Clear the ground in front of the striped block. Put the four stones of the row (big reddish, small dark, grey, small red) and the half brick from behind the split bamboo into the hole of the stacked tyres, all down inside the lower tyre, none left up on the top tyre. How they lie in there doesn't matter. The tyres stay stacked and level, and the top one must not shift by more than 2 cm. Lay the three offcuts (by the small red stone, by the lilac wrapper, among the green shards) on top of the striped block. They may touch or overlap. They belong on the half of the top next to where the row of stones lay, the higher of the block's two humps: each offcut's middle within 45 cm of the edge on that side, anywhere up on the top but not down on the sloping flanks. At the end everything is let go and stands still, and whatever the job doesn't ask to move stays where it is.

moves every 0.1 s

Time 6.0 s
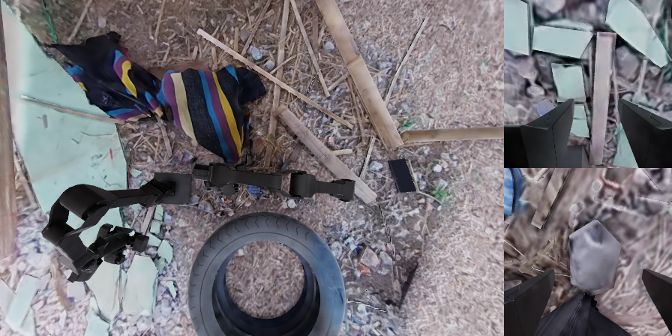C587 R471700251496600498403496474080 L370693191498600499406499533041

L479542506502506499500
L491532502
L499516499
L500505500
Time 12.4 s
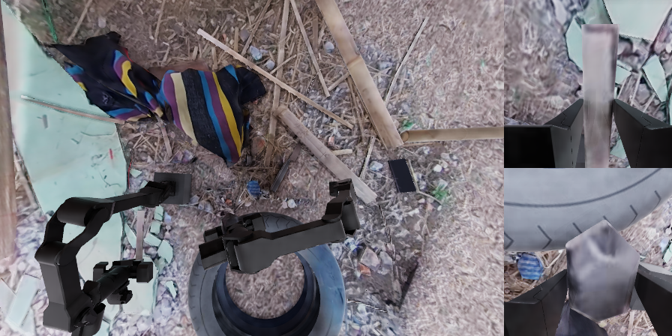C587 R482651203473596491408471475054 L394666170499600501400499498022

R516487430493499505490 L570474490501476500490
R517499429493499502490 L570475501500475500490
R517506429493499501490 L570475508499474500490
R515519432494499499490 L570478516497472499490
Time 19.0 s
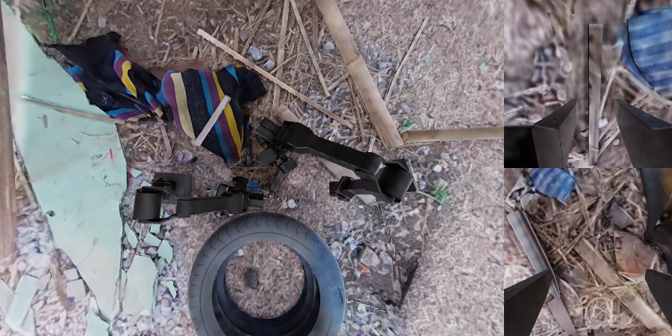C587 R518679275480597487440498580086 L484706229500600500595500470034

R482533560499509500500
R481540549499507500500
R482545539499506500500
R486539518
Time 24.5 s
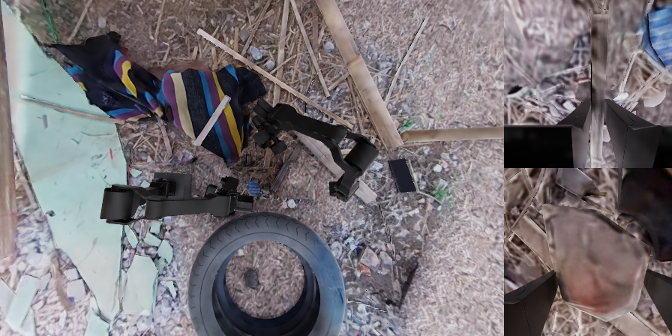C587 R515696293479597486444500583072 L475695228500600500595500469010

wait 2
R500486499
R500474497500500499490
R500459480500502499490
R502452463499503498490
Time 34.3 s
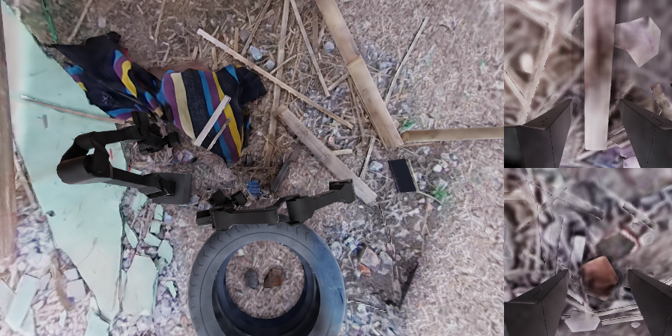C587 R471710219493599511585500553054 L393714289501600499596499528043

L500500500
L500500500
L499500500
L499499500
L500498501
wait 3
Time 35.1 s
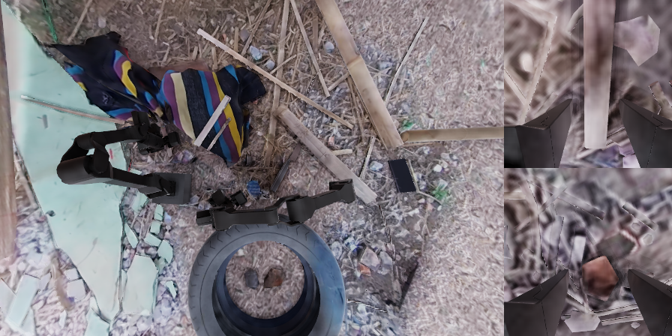C587 R471710219493599511585500553054 L393714289501600499596499528043

hold
R500500500500501500460 L499500501501500500460
R499500500500500500460 L499500500501500500460
R500492501500500500460 L497494498500500500472
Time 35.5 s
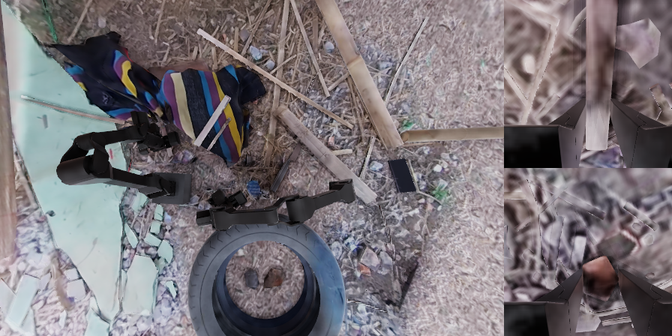C587 R471710219493599511585500553028 L393713289501600500596499528018

R502484502500500500473 L494487496499500500483
R506473504500500500473 L484479493500500500483
R507465507500500500473 L476475488500500500483
R507470507 L473475486
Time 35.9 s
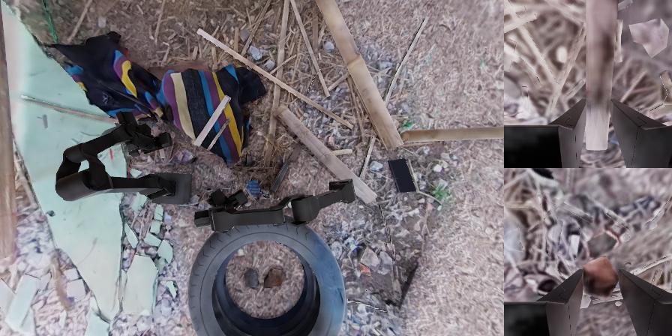C587 R473699220494599511585499553028 L386705285501600499596499528018

R505479506 L473477486
R503491503 L479483489
R501497500 L485488492
L493494497
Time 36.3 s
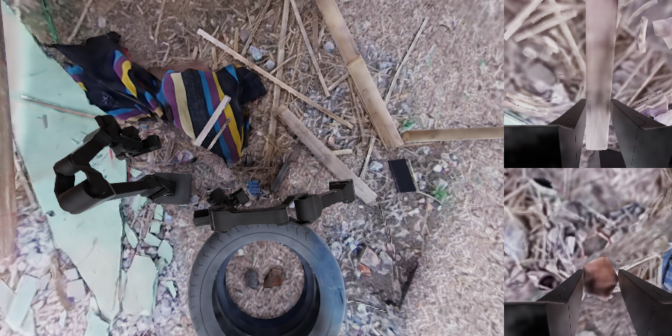C587 R474696222494599511585499553028 L378699282501600499596499528018

L497498499
hold
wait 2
R501486500500501501490 L501487500500501501490
R501473499500501502490 L502474501
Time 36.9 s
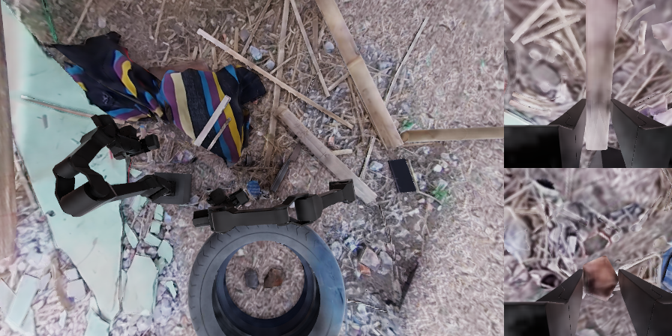C587 R473695222493599511585500553028 L378697282500600501596499528018

R506453493498503506490 L508453505500507500490
R510438488497506509490 L514439507499513500490
R515432481495509510490 L526435513499519500490
R519433476494510510490 L537440514497523499490
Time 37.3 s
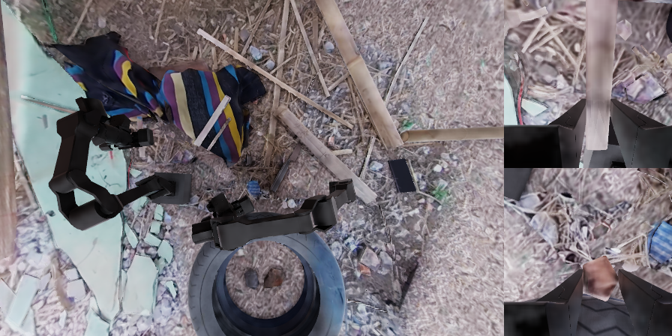C587 R476672217483598509588511547027 L384675284501600498599499512018

R525444464492511509490 L550452520498525499490
R529453455491512508490 L558462522498526500490
R535472445490514502490 L565477523499526501490
R537486439490514498490 L568485524501526501490
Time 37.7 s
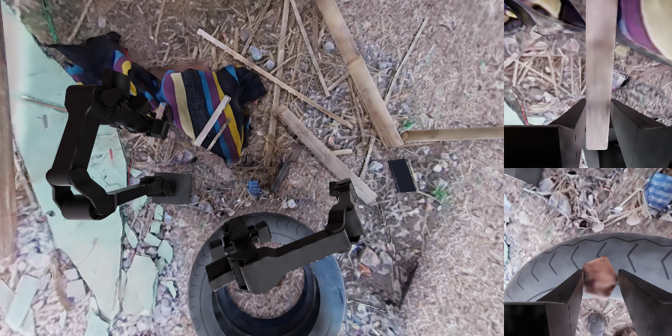C587 R488652197475597502594523526027 L410659294499600495596499471018

R538505438492515494490 L570498523499524501490
R537516439494515493490 L569507523497521501490
R535533446497515490490 L554522518497515502490
R532545453500516488490 L540531514498509501490
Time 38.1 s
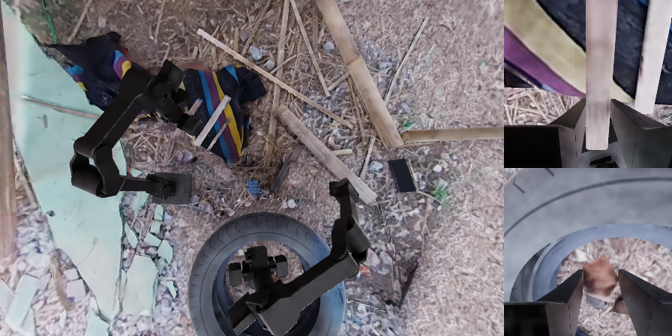C587 R503660173485599501599514505027 L434664302496600493585500447018

R530554460504515487490 L520528508499504501490
R529558463506514488490 L509520503
R526561467506513491490 L501512501
R524563470505511494490 L500509501
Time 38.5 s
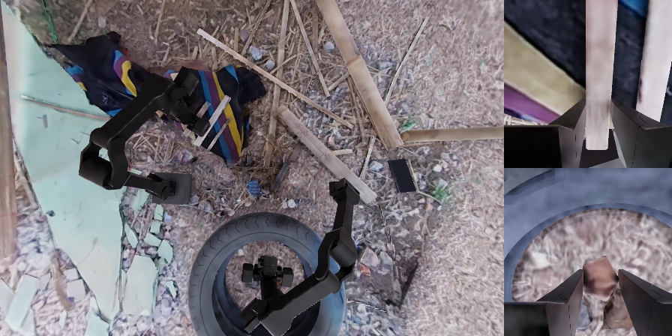C587 R514684159500599510599501486027 L438672303495600492584500445018

R517560478503509497490 L500504501500499500519
R514556484501506499490 L500502500499500500519
R507541492 L500500500500500500518
R503527497
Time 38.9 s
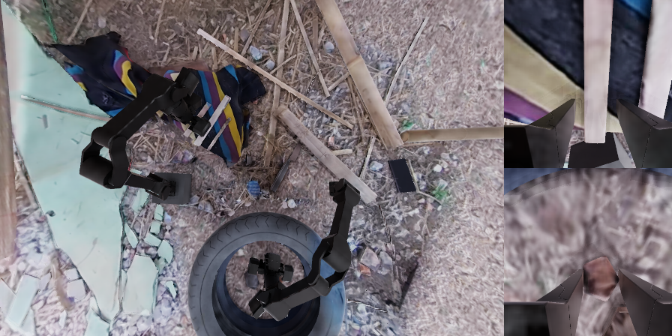C587 R519703154502599512598501479027 L438673304495600492584500446037

R500515499
R500510500
R501505499500500500520
R500501500500500500520
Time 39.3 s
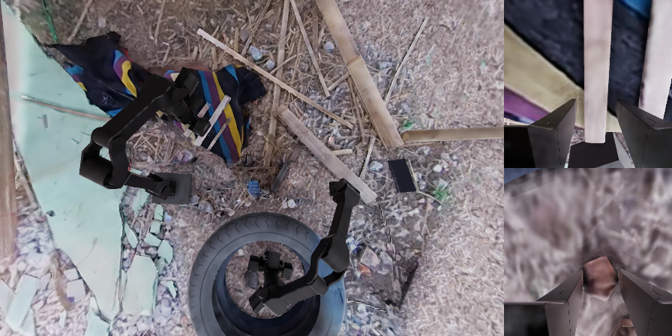C587 R519707154502599512598500479028 L438673304495600492584500446036

R500500500500500500519
hold
hold
hold
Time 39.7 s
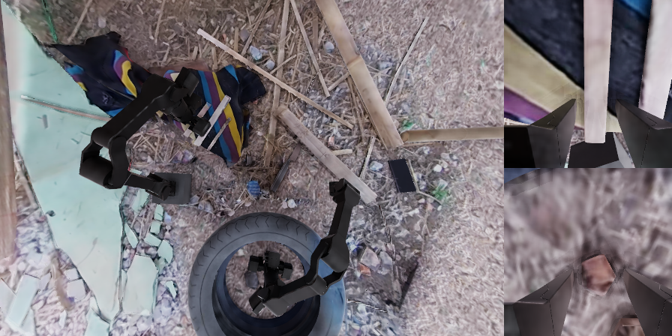C587 R519707154502599512598501479046 L438673304495600492584500446036

hold
R500485501
R500470501
R501449508
R502436516
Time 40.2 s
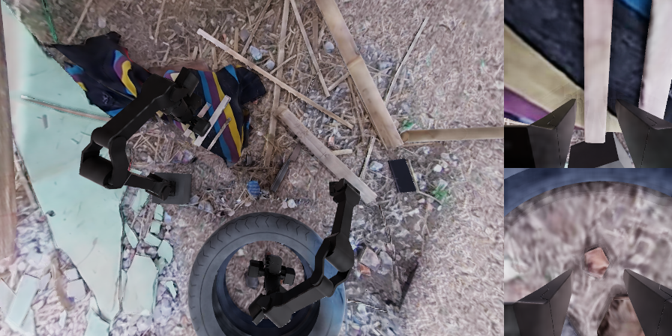C587 R519692155502599512598501479046 L438673304495600492584500446036

R504432529498499501500
R507435536497499502500
R509441543495499504500
R510444547494499506500
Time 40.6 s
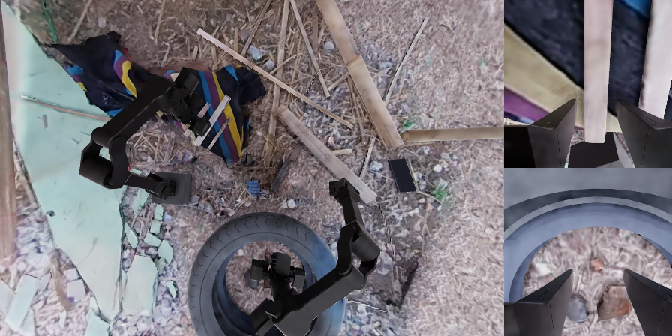C587 R521669168499600508598503479046 L438673304495600492584500446036

R512454555495499506500 L500493500
R513462561496499505500 L501487499
R516481567499499501500 L510478496500503500500
R518495571502499499500 L517473491500506500500
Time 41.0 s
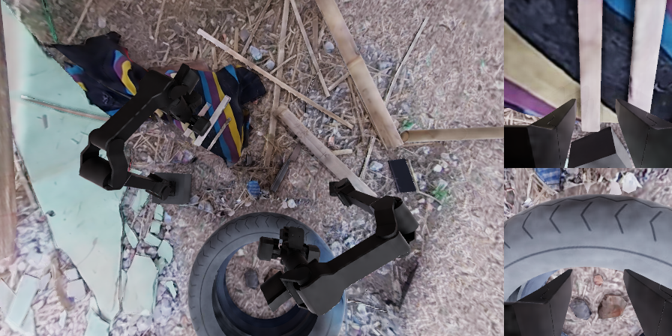C587 R527653195493600502598507481046 L440667303495600493582500443036

R519508573503499496500 L532476483502512500540
R519514572503499494500 L543483477503516500540
R520518571502498493500 L551491474503520500526
R520520570502498492500 L551496474503522500505
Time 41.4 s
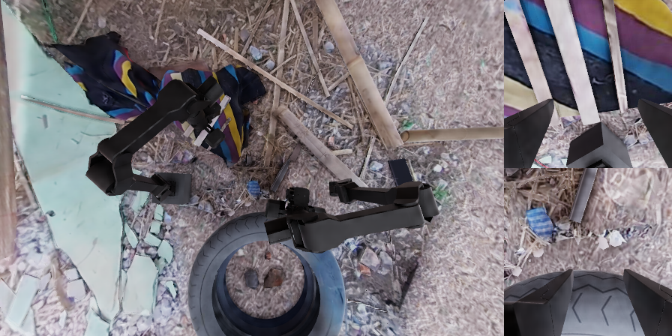C587 R534657220501600504598500482046 L455661294493600496570502428078

R520521570500499495500 L550502473502525501500
R520522569 L550504473502527502500
R523522568499499500500 L550508473501528503500
R525522567499498501500 L549512474501529504500
